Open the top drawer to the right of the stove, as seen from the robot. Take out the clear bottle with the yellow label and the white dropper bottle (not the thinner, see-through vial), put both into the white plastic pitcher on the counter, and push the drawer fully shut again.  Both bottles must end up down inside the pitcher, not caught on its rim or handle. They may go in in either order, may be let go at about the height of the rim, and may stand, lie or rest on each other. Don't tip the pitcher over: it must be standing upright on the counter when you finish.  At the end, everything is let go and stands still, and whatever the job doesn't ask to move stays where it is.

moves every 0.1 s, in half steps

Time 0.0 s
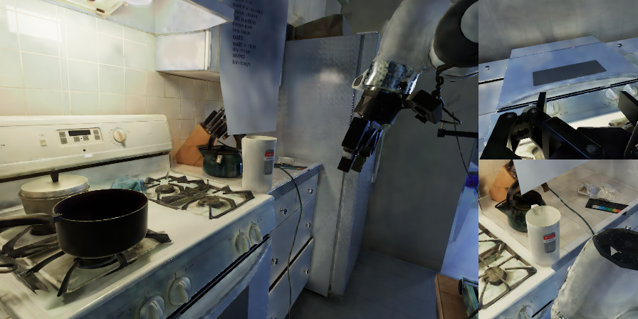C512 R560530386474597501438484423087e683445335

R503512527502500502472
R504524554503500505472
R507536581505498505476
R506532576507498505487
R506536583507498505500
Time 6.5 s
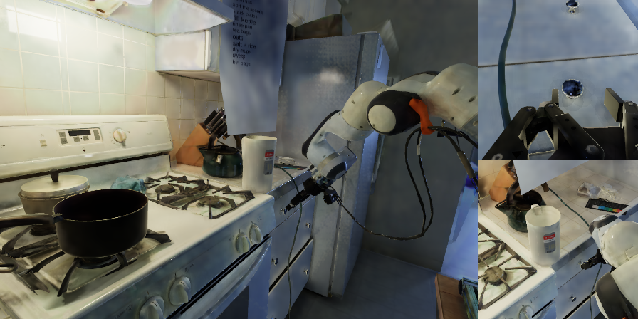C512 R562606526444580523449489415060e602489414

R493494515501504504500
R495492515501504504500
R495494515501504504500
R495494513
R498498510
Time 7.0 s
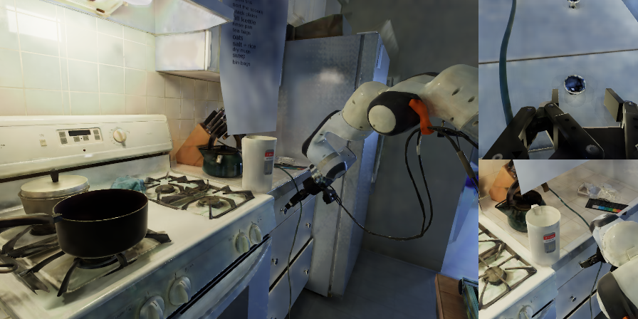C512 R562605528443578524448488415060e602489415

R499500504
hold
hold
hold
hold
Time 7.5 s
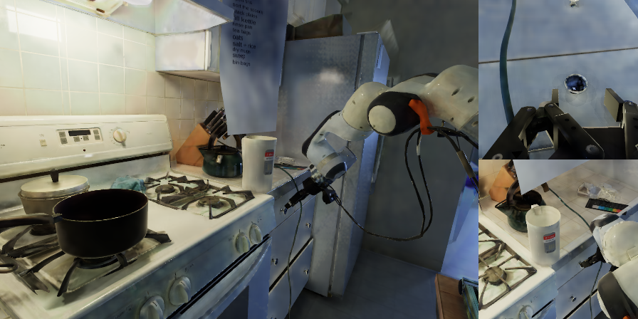C512 R561605528443578524448488416060e603490415

hold
R487526506
R473552513
R466566516
R477556516
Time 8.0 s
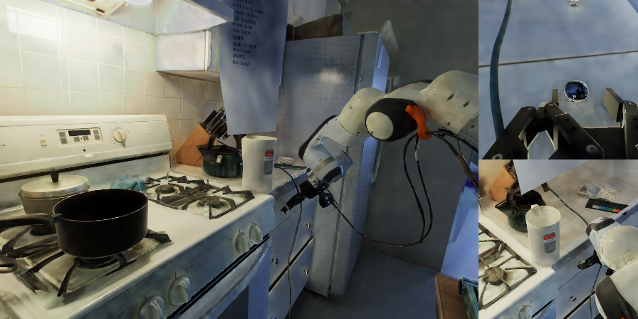C512 R558611528443578524448488416060e602494416

R487534514
R495512513500500502460
R498498512502500502460
R500494510502500502460
R499496506500500502460
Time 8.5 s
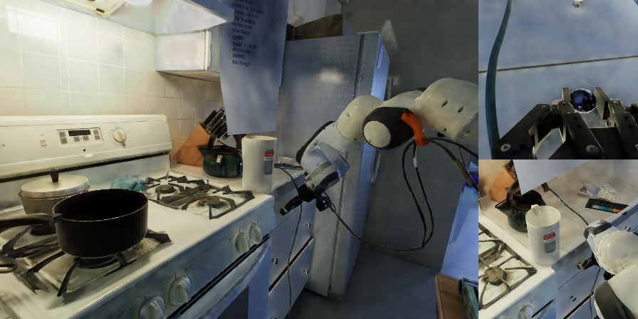C512 R557614530443578525447488416033e602498417

R500498502500500502464
R500498498500500500468
R500498498500500500468
R500498498500500500468
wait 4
R523498484
R549498469
R574498453
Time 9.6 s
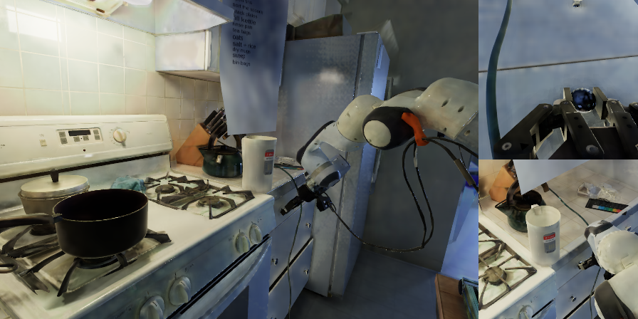C512 R558614530442578525447488416032e602497417

R598498438
R614500426
R600498436
R605498433
R607498431
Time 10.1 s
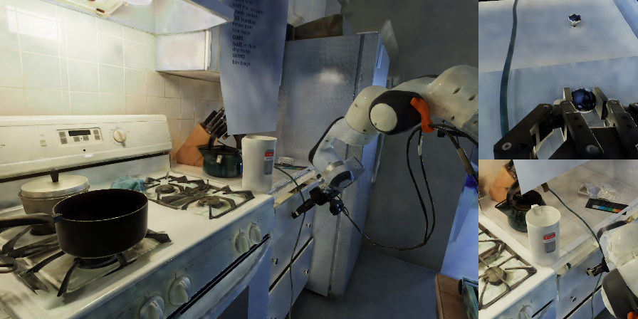C512 R569614522442578525447488416032e605489416

R612498428
R598498438
R602498434
R607498431
R614498426
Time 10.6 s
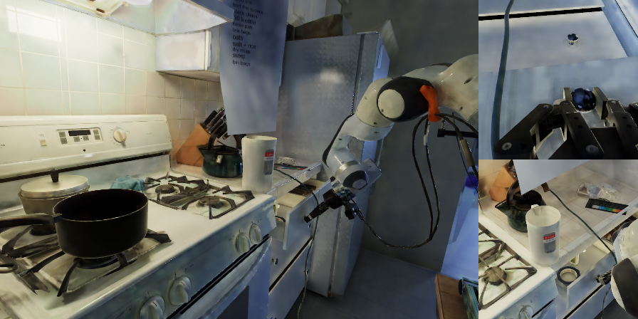C512 R582614515443578525447488416032e609482415

R598498436
R603498432
R607498431
R612498426
R598498436
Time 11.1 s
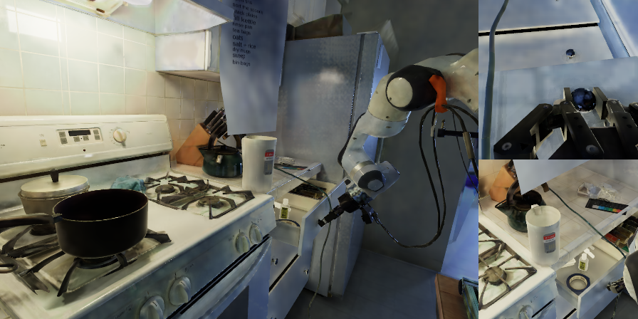C512 R594614507443578525447488416032e614476415

R602498434
R607498431
R614498426
R598498436
R603498432
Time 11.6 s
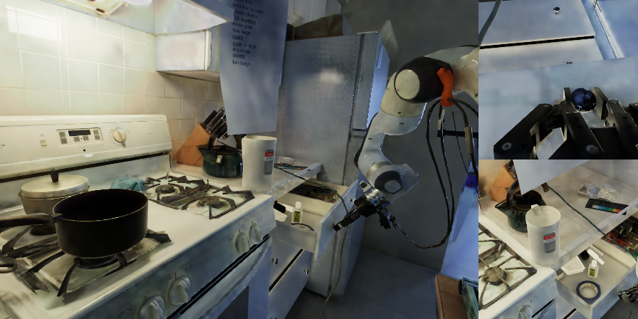C512 R607614499443578525447488416032e619471414

R605498431
R612498426
R598498436
R600498434
R602498434
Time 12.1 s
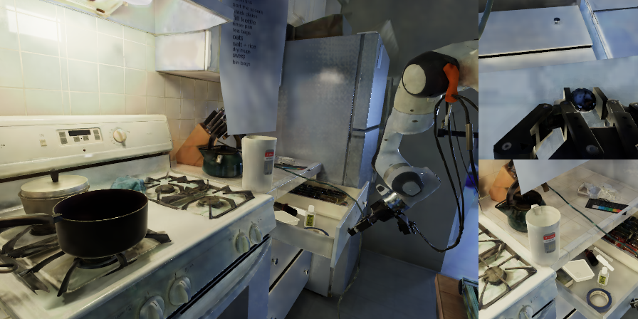C512 R619614491442578525447488416032e624468414

R591498440
R580498446
R563498457498498498540
R547498468498498498540
R538498475498496498540
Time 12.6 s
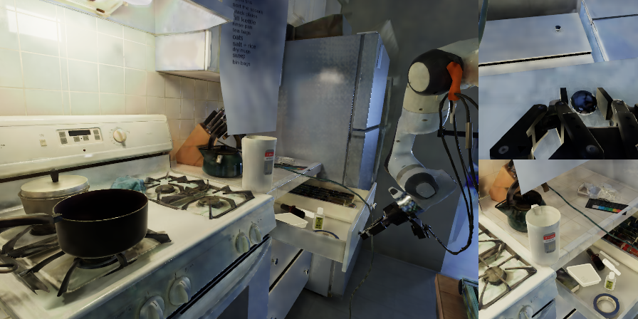C512 R628614486443578526446488417046e627466414

R522496480500494498536
R512494482500494500527
R507494483500494500517
R507494485500494500507
R502492490
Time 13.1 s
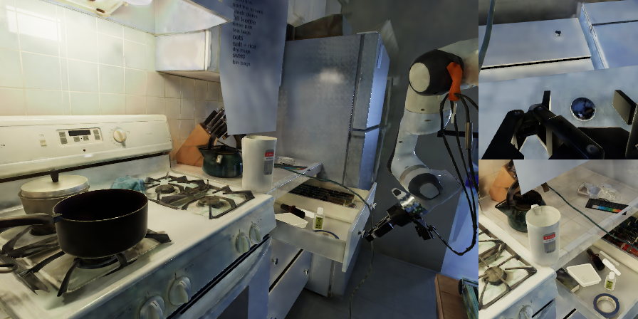C512 R631615484444579525447488416077e628466414

R497490493
R494490497
R494492499
R496494499
hold
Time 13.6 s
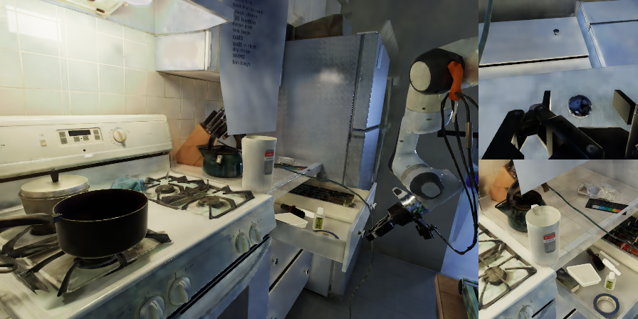C512 R630613484443578524448488415077e628465413

hold
R501454494496508491500
R500406488493516484500
R498410491493516484500
R491428494496514491500
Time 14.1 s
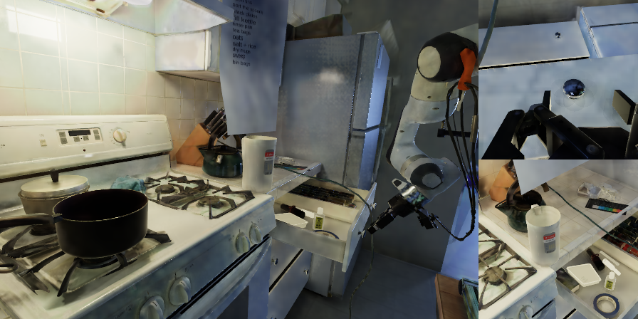C512 R630604483447581524445489417077e627459407

R495462493497510495500
R507492493497510495500
R515506499497508495500
R514508503497508495500
R507504507497506495500
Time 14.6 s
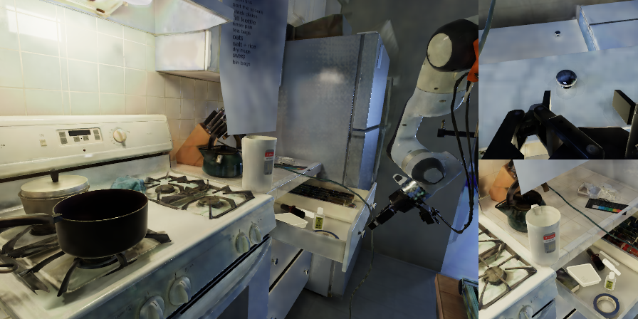C512 R630601481449582525443489419077e629455402

R502502509
R498502508
R497502507
R497502506
R497502504
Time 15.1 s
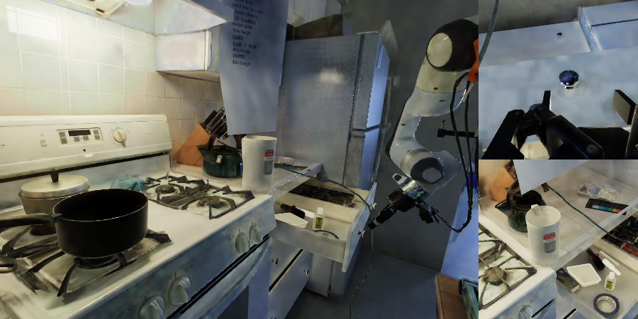C512 R630601482450583525441489420077e628455402

hold
hold
hold
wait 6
R502454502498508491482
R501406504493514484482
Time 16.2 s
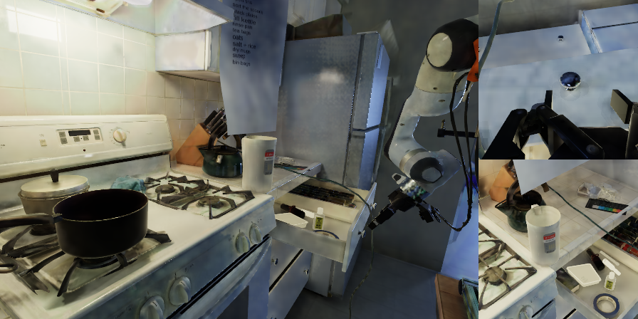C512 R631601482453585524440490421068e628454401

R474370517492522478486
R446348528494526478500
R421384529495522485500
R415430526496518491500
R423474528493516493500
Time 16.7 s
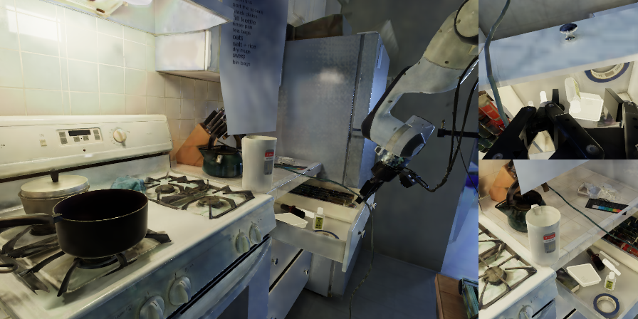C512 R620580491468591526430496429059e629446389

R455498522493512493500
R457508534494510491500
R451512543494510489500
R441512554494510489500
R449514543494508489500
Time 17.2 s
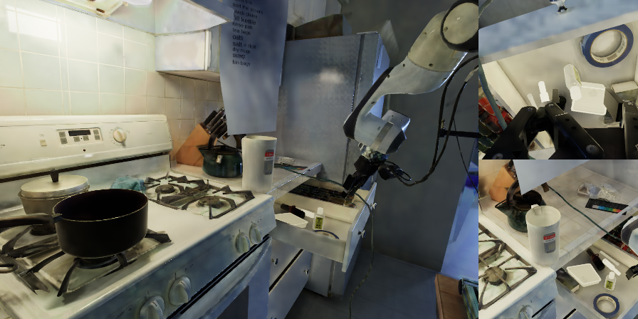C512 R609579499474593525425497433059e622449390

R447524545494508489500
R446532547492510488500
R444536548492510488500
R452534538492508490500
R464546528493504495500
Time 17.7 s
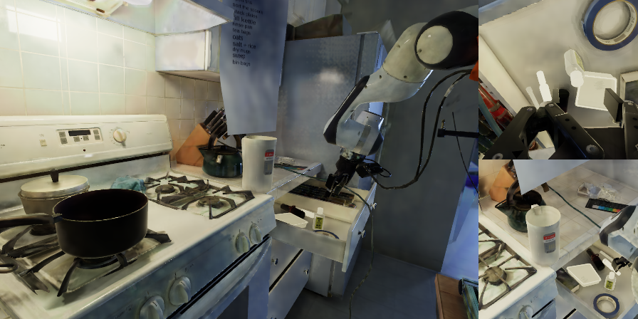C512 R599582507481595526422501438059e613456395

R476550518494502497500
R484552511494500499500
R486546509493502503500
R488538508495502503500
R488532508497502506500
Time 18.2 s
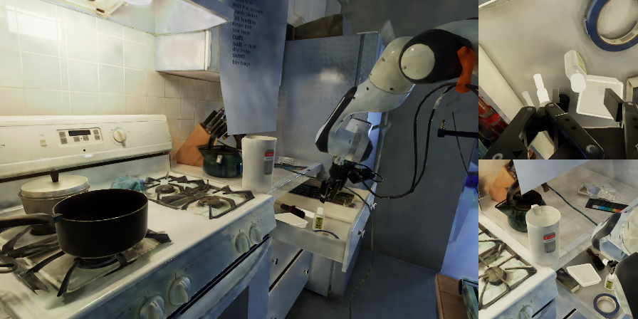C512 R596589510484596524422503438059e608462399

R489526506497502506500
R489524504497502506500
R489524504
R489524504
R491520502
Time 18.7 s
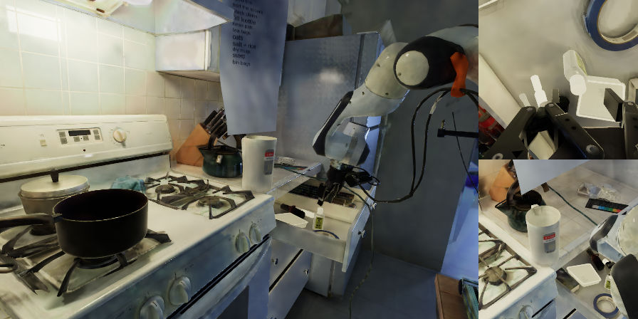C512 R594593511484596524422502438059e607465400

R494514501
R496510501
R496508499
R498506498
R498504498
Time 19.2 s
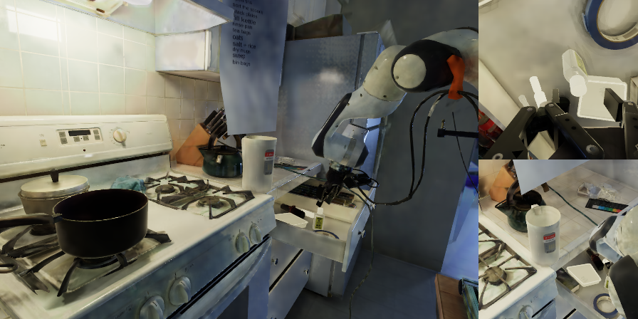C512 R594594511483596524420501440059e606466401

hold
hold
hold
hold
hold
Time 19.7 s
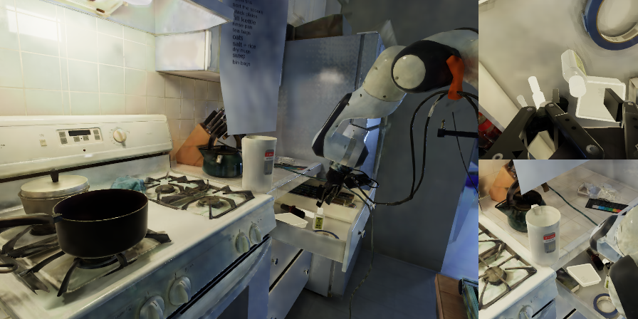C512 R593595511482596523421500438059e606467402

hold
hold
R495526507
R487554516
R483578523
R490566522
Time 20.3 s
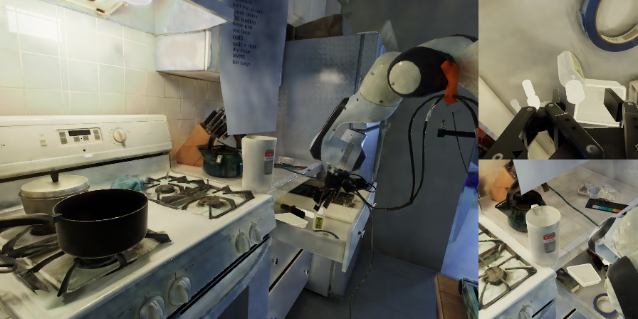C512 R591601511481596521422498438059e606469404

R496544520
R500520518505500497460
R499502514507500497460
R500496512506500499460
R502496509504502499460
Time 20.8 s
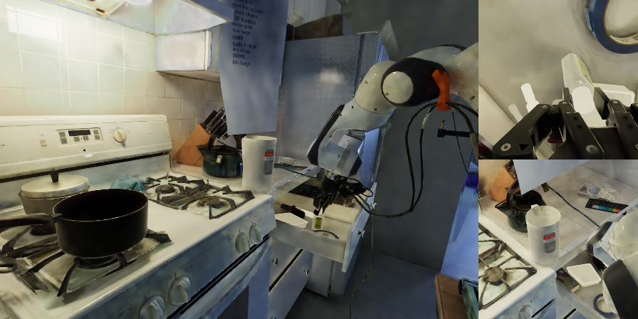C512 R591604514481596522422499438030e604474407

R501500504502502498465
R503506496500502498474
R503510493500502498477
R505508493500502498477
R505508493498502498477
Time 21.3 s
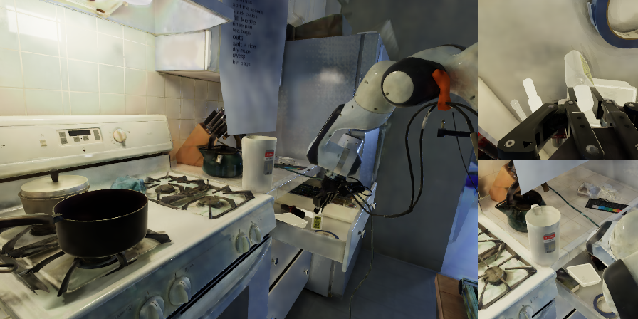C512 R590604515481595524422500438023e604473406

R505508493
R505508493
R505508493
R505508493
R505460493
R505414493
R499370475
R484332456
R479358451
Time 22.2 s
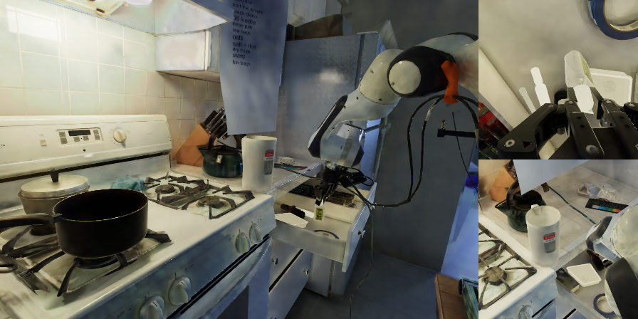C512 R590592515484595526421503438023e605467401

R471354448495500505490
R471352452493500505490
R466340457493500503490
R457326459493500505490
R468368463493502505490
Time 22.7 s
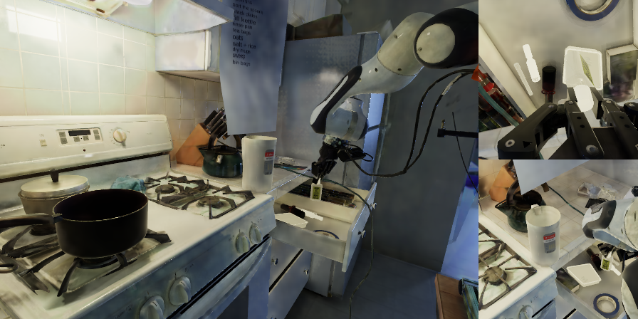C512 R583567510483595525422503437023e611455390

R470368464493502505490
R472364466494502501490
R468348467494502501490
R457330467
R457322469496504501490
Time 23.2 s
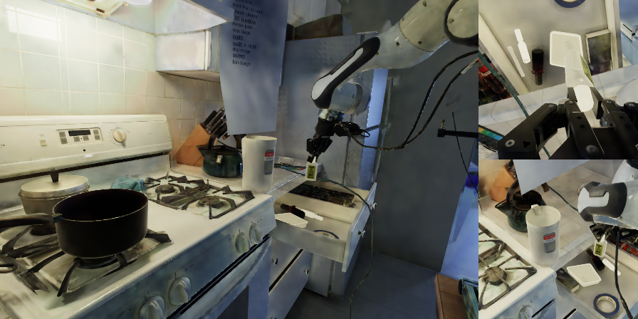C512 R574545506482595525423502437023e617447382

R461320472496504501490
R458326474496504499490
R456332475494504499490
R439346480494504497490
R425358485497506495490
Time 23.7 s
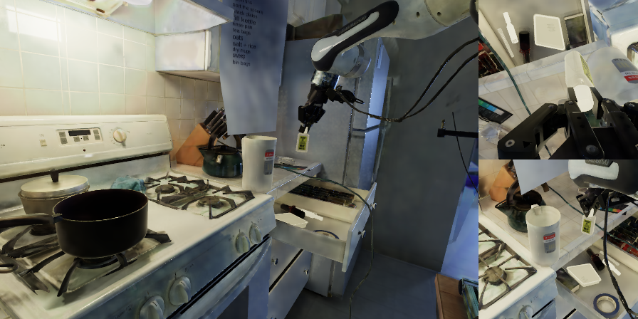C512 R561516502479595523423498436023e622444378

R420390493497506493490
R419418498500506492490
R421442507500506490490
R445462512500508492490
R440470513499508494490
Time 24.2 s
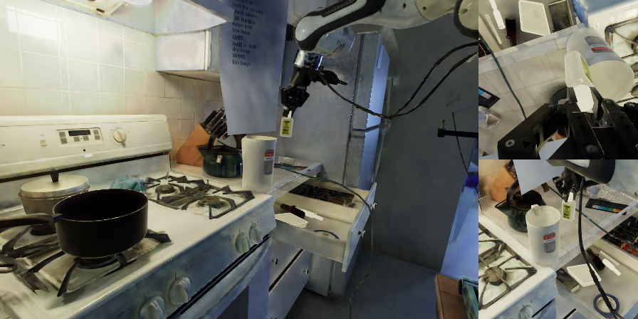C512 R544505500480595524423500436023e615447379

R436474514497508495490
R426474514496506497490
R438474512497506495490
R444476514499506496490
R451476511499506496490
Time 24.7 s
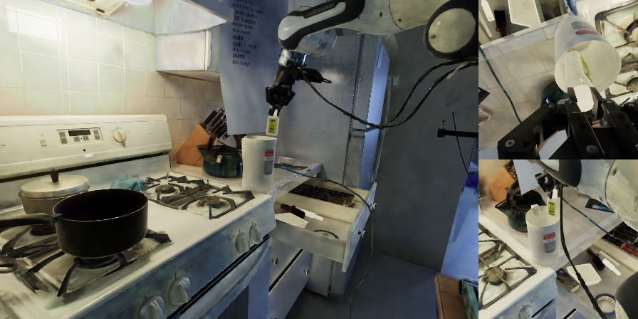C512 R531505501480595523423500436023e607454384

R455476510
R462474507
R470474506
R477474504
R481474502
